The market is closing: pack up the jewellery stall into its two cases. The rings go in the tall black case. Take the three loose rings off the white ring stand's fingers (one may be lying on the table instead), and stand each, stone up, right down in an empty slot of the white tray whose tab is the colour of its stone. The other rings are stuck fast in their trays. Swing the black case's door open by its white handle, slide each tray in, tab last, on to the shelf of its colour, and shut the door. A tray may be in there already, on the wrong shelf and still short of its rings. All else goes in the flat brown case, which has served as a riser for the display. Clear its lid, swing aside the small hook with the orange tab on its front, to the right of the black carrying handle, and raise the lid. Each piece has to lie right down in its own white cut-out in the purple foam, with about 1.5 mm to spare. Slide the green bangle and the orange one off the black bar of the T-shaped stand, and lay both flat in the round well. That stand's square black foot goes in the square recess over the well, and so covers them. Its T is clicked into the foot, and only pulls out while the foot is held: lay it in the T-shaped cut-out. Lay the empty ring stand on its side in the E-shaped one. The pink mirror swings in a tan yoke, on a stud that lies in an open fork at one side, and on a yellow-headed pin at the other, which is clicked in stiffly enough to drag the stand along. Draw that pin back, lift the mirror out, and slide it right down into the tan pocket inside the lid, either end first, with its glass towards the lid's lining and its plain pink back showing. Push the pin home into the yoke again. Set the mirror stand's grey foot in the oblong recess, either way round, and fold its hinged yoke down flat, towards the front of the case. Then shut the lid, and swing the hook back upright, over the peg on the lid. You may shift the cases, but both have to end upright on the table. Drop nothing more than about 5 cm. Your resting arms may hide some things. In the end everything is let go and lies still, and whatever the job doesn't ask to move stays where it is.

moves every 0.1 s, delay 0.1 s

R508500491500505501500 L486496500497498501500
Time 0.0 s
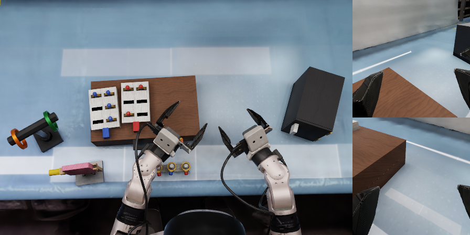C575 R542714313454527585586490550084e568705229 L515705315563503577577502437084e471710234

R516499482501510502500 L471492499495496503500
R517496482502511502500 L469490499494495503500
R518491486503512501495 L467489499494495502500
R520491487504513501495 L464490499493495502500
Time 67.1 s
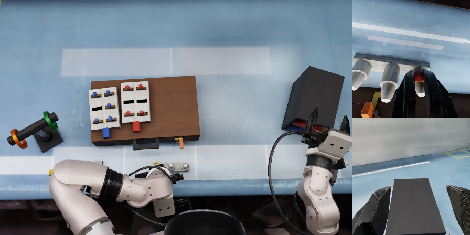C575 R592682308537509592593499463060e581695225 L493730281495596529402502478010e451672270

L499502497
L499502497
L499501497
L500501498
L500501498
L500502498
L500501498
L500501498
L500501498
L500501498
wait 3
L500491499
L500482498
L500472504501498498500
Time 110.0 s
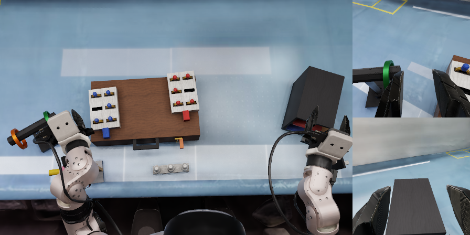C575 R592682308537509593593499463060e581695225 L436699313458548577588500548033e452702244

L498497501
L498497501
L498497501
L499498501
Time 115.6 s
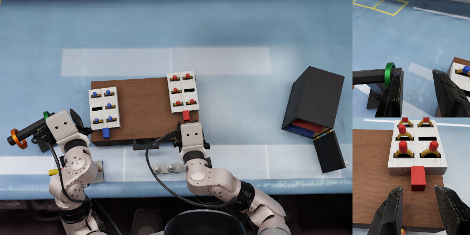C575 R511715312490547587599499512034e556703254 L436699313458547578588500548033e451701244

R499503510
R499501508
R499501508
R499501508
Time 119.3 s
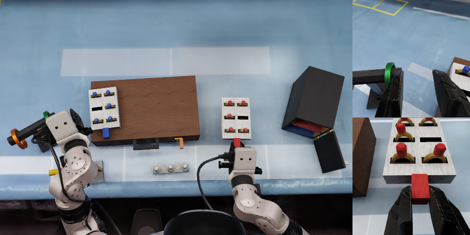C575 R544717296502548587600499498016e578698227 L436699313458547578588500548033e451701244

R521504472502497502490
R516501479502497501490
R517495481503500501490e511469477
R522493478503502501490e511463477
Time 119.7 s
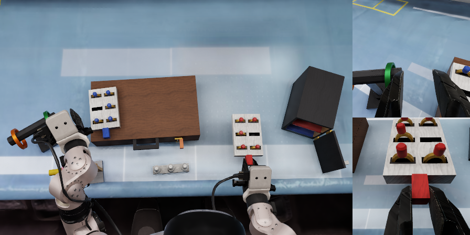C575 R552719287499548588600500501016e583688213 L436699313458547578588500548033e451701244

R519495481
R522490486502505501490
R528489486502508500490
R536490481500511500490
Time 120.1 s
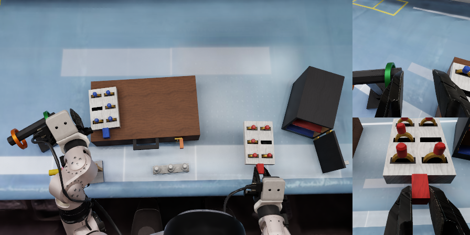C575 R559717280503547588600500497016e586678207 L436699313458547578588500548033e451701244

R524490489501508501490
R524493495501509501490
R524498496500510501490
R526500495499511501490e502488500
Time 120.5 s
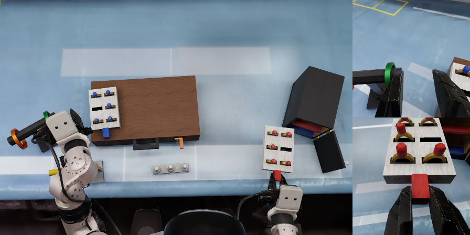C575 R568714277512545588599500486016e586670203 L436699313458547578588500548033e451701244

R524503497498510500490e503492503
R520505499498509500490
R518506499497508500490
R515506498497507500490
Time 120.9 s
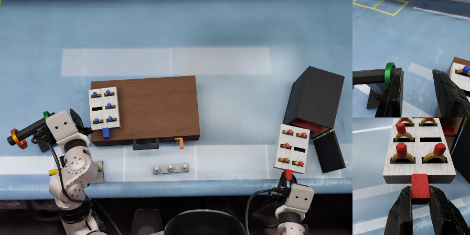C575 R574713277520545587597501477016e586668204 L436699313458547578588500548033e451701244

R514506498497506500490
R513507498497506500490
R513507498497506500490
R513507498497506500490
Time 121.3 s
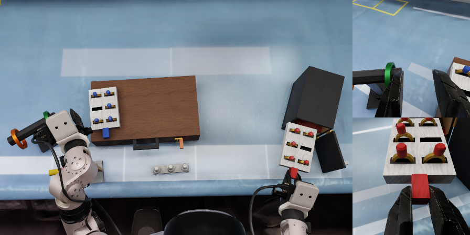C575 R577713278524545586596502472016e587669204 L436699313458547578588500548033e451701244

R510507497497505500490
R507506496497503499490
R505506495497502499490
R505506494497502499490
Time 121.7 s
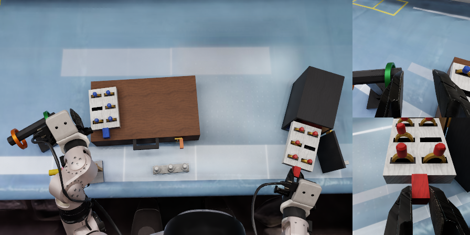C575 R579714279527545585595502469016e587670205 L436699313458547578588500548033e451701244

R504506495497502500490
R504506495497502500490e502496502
R503505496
R502503497
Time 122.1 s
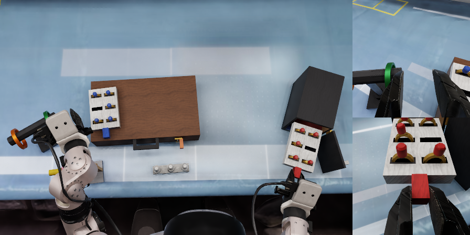C575 R580715278528546584595501468016e587669205 L436699313458547578588500548033e451701244

R501501498
hold
hold
hold
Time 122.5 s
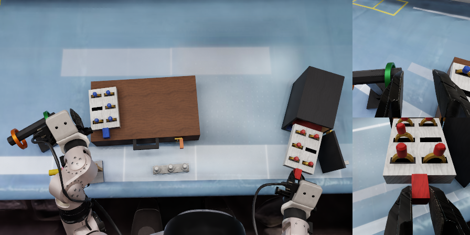C575 R580715278528547584595501467016e587669205 L436699313458547578588500548033e451701244

hold
R504501505499498499490
R508503510499496499490
R511502517499497499490
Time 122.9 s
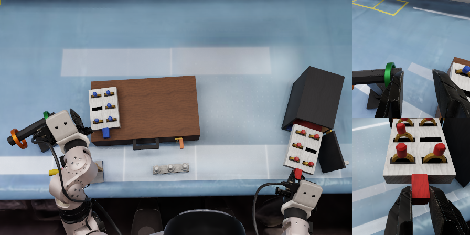C575 R581716278528548583595500468016e588669206 L436699313458547578588500548033e451701244

R510501522
R510501528
R511502531
R513503533
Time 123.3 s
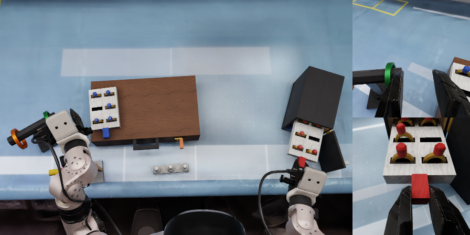C575 R584715287526547584595500470016e590670212 L436699313458547578588500548033e451701244

R513504533
R513504534
R512504531
R509504523
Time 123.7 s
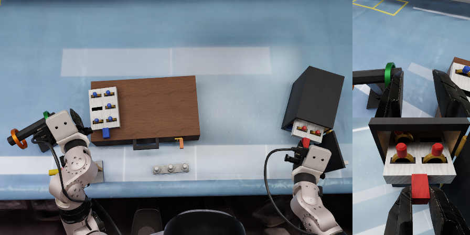C575 R589716300527548584595500470016e592674221 L436699313458547578588500548033e451701244

R508503518
R506502516
R506501516
R505501513
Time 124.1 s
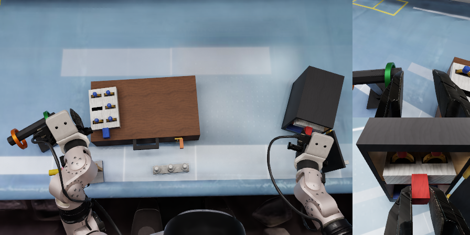C575 R591716306527548584595500470016e592676226 L436699313458547578588500548033e451701244

R504501511
R504502509
R503502509
R503502509
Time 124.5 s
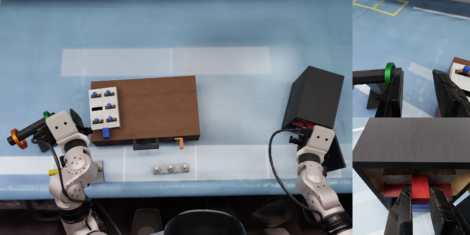C575 R592716309526547584595500470016e591678229 L436699313458547578588500548033e451701244

R503502509
R502502505499500500518
R501502503499500500518
R501502501499500500515
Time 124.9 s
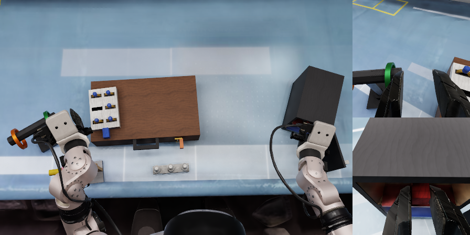C575 R592716312526547584596500471024e591678231 L436699313458547578588500548033e451701244

R502502500
R502502500
R502502500
R502502499
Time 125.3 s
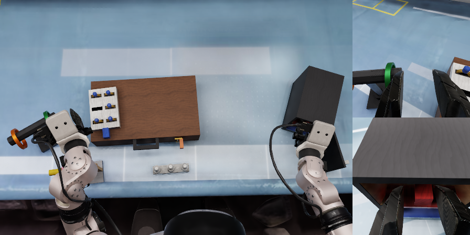C575 R592716312526547584596500471032e591679231 L436699313458547578588500548033e451701244

R502502499
R501502499
hold
hold
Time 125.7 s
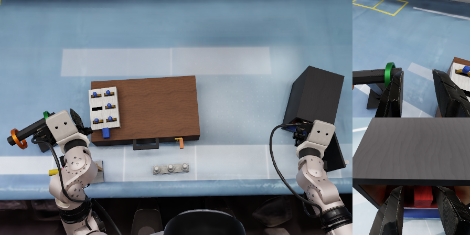C575 R592716312526547584596500471032e591678230 L436699313458547578588500548033e451701244

R497494488 L508498503498504499500
R493488477 L516496507495508498500
R491475473502500500500 L521499508493511497510
R489462480507500500500 L521504506492511497510e491490508
R492456495512499500500 L515506503494508498506e489491500
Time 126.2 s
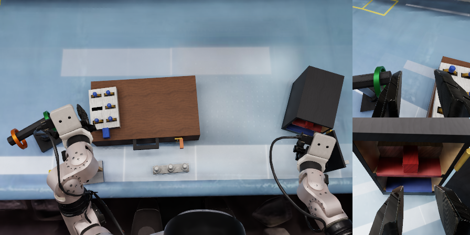C575 R592716302528552580595497469032e592673225 L440697315465551579592500540039e451699248

R493452505515499499500 L517507504495508498521
R497449511517500498500 L519511504494508497521
R498447511517501496500 L519510504493509498512
R498449516517501496500 L523517503491511497522e494494502
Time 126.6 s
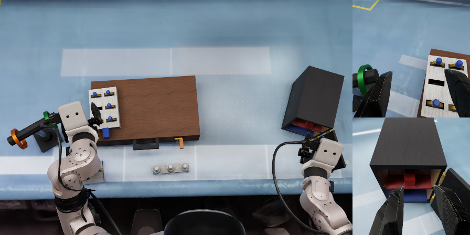C575 R592704300530542586595498468032e593667221 L446699317474556578595500532061e449697249

R498452521517501496500 L527524503489514497521e494494501
R499458527517501496500 L526528501490513497513
R500467528515502496500 L522527500491510497500
R501477525511502497500 L515521499494507498500
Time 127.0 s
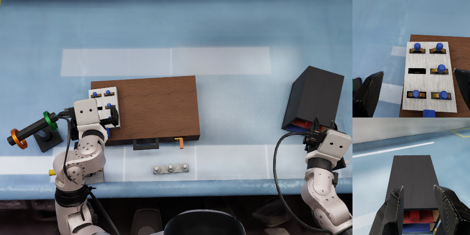C575 R591688309534523591594500465032e593666224 L455707317487566574599500516083e448696250

R501487516507501497500 L509516499495504499500
R501492513505501497500 L504509500497502500500
R500492513506501497500 L502505500e496497498
R500491514506501498500 L501502500e495497498
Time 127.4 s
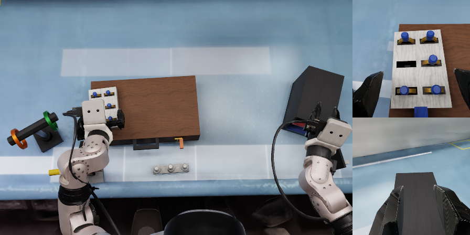C575 R592685314535517592593500464032e593668229 L457711317490569571599501513083e448696250

R500494511504500498500
R500493510504500498500 L502501500
R499492510504500498500
R499491510505500498500
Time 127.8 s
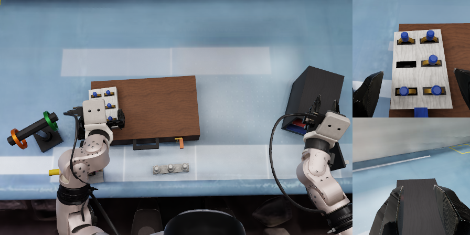C575 R592685318537514592593500463032e593672233 L457711317490569571599501513083e447695249

R500491509505500498500
R500491507505500498500
R499491505504499499500
R498491503503499499500
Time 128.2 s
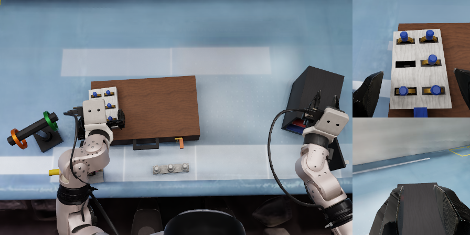C575 R592685320538512592593499462032e592673235 L457711317490570571599501513083e447695249

R498490502503499499500
R497490502504499499500
R497489502504499500500
R498490502504499500500
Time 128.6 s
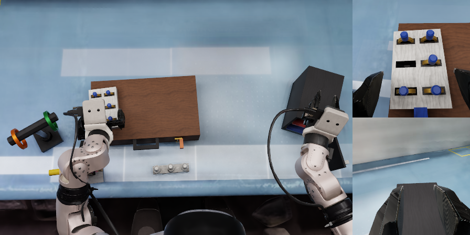C575 R592685320538512592593499462032e592674235 L457711317490570571599501513083e447695249

R499493501
R500495501
R500497501
hold
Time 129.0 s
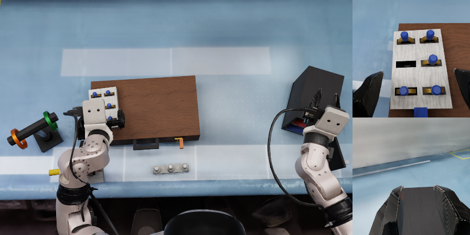C575 R592683320537510592593500463032e592673235 L457711317490570571599501513083e447695249

hold
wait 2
L501503502
L501506503
L500508505
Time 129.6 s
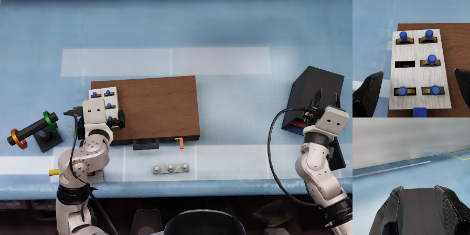C575 R592683320537509592593500463032e592673235 L457711317491569571599500513083e447695249

L500509506
L500508507
L500507507
L501504506
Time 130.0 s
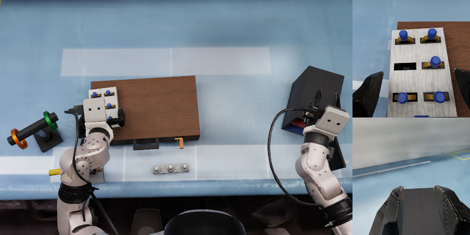C575 R592683320537509592593500463032e592673235 L456714319491570571599500513083e448696250

L501504506
L502504506
L502504506
L502504506
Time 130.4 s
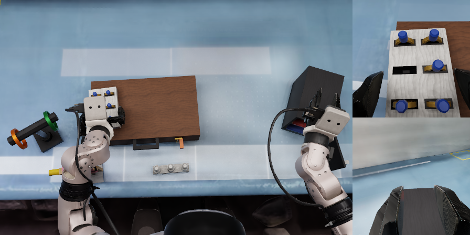C575 R592683320537509592593500463032e592673235 L456716320490570571599500513083e448696250

L501504507
L501503506
L502501504501500500460
L502499502501501500460
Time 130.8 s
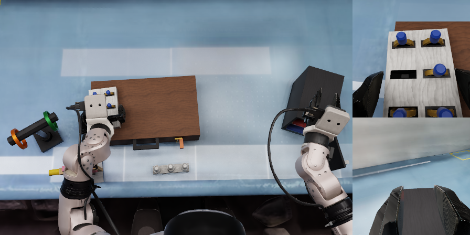C575 R592683320537509592593500463032e592673235 L456718322491570571599500513078e448695250

L502499502501501500460
L502499502501501500460
L501499502501500500460
hold
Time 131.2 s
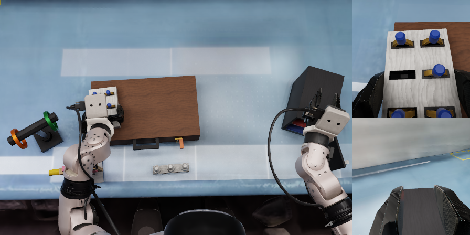C575 R592683320537509592593500463032e592673235 L456718322491570571599500513074e448695251

hold
L502489501
L502478501
L516476504
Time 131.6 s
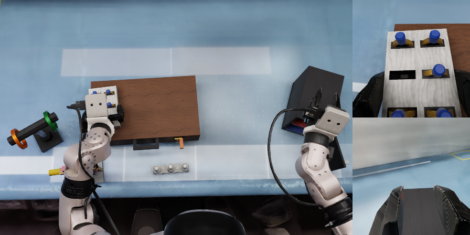C575 R592683320537509592593500463032e592673235 L456716323490570571599501513074e449695252

L529480508
L534486509
L534492509
L536496509
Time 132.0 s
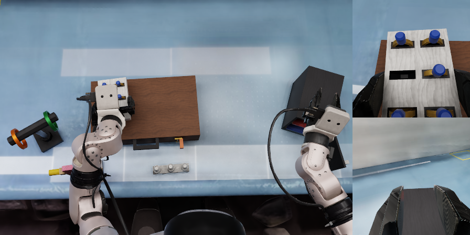C575 R592683320537509592593500463032e592673235 L465709326491569572599500513074e454695259

L537497510499502500490
L535498510
L533499511
L536502512
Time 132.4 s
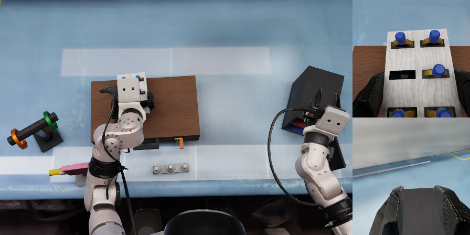C575 R592683320537509592593500463032e592673235 L478708329493570571599499511074e462694264

L538503513
L536504512
L532505511
L527505510
